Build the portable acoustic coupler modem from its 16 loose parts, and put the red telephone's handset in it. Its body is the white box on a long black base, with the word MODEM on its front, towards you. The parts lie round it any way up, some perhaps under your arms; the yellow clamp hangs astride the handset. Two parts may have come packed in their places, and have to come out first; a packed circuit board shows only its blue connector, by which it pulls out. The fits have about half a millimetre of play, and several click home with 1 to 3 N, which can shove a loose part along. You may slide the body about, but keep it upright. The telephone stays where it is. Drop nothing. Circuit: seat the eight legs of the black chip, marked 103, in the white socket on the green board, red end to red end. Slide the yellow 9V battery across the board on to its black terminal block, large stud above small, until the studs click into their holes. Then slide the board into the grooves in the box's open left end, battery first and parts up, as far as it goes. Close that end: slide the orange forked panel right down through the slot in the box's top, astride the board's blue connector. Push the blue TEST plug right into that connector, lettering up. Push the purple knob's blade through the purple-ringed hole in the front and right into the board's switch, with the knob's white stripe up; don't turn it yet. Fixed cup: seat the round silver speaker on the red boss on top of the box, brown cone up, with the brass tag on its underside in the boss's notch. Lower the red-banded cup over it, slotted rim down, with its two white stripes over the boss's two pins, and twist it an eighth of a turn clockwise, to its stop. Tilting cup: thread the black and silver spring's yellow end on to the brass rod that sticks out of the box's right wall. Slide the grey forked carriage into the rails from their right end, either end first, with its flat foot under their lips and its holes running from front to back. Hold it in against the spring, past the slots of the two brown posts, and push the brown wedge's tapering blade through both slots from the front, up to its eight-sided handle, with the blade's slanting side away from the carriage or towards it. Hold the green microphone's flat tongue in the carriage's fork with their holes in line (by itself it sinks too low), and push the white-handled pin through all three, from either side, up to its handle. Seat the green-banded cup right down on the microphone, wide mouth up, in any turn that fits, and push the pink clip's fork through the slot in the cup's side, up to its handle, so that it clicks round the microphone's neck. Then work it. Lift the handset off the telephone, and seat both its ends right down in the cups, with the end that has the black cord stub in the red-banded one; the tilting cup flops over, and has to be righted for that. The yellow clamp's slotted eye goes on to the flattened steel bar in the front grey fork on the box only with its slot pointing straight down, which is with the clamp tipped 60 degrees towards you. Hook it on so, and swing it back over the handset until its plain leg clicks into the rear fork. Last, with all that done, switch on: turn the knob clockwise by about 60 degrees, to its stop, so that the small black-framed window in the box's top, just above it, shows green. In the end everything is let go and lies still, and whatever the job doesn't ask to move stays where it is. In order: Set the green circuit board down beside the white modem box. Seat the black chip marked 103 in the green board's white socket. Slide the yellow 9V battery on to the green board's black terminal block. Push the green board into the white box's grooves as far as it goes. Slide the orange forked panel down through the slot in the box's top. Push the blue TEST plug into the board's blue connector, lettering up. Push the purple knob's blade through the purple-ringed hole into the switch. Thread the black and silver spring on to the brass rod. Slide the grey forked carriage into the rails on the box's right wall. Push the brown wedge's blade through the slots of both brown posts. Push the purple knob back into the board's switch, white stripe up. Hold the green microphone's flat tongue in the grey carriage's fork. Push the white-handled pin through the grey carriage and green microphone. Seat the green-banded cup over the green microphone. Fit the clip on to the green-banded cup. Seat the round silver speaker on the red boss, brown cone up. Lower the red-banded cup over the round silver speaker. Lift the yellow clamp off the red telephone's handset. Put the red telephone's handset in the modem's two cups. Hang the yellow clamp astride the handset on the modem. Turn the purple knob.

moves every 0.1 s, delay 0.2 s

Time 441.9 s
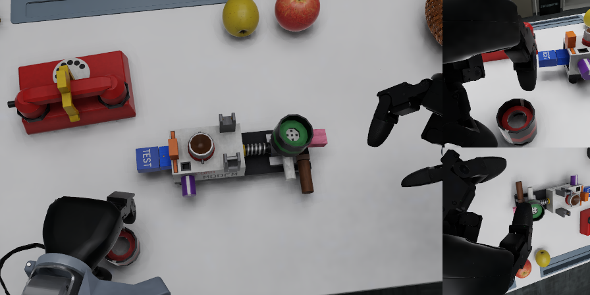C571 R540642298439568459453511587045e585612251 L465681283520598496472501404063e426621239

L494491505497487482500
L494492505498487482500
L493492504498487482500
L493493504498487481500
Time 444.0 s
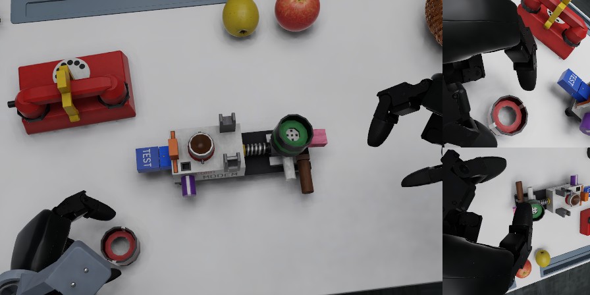C571 R540642298439568459453511587045e585612251 L463680285572569508514496401064e426624234

hold
L501505500
L503509500
L504511501
L504510501
L502507500
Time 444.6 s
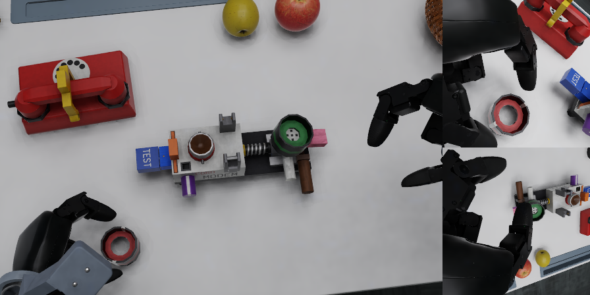C571 R540642298439568459453511587045e585612251 L463683286573568509516496401064e427626234

L503507499
L503507500
L505508500
L503507500
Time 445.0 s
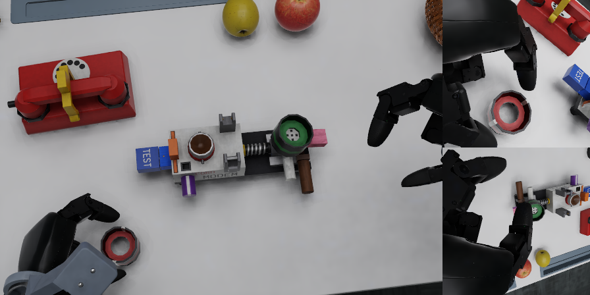C571 R540642298439568459453511587045e585612251 L464685286573568509516496401064e428629234

L503504500
L502502500
L502500500
hold
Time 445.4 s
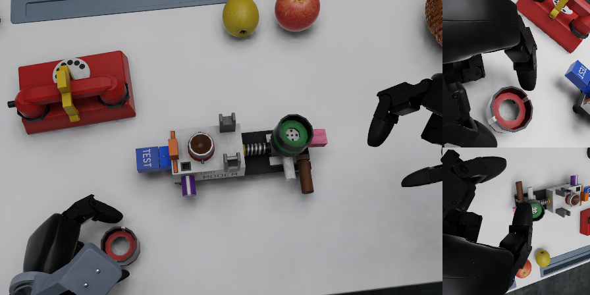C571 R540642298439568459453511587045e585612251 L464687286572569509516496401064e429630234

hold
hold
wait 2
L501500500500500500468
L501500500500500500468
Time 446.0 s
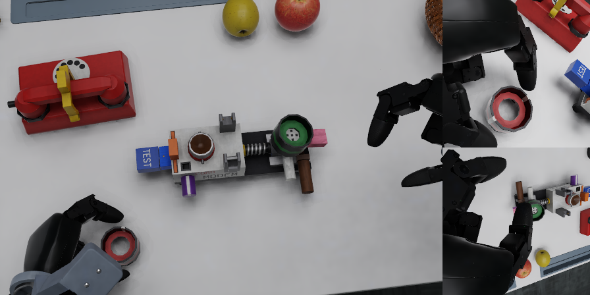C571 R540642298439568459453511587045e585612251 L465687286572569508515496401064e429630234

L501500500500500500475
L500500500500500500487
L500500500500500500487
L500500500500500500487
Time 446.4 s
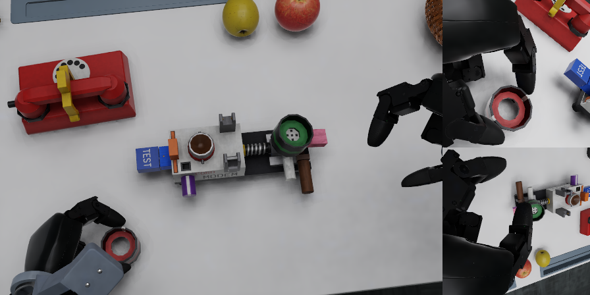C571 R540642298439568459453511587045e585612251 L465687286572569508515496401049e428630234

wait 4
L500498500
L500497500500499500490
L500496500
L499496500500497500490
L498496500
L498495501
L499494502500497500490
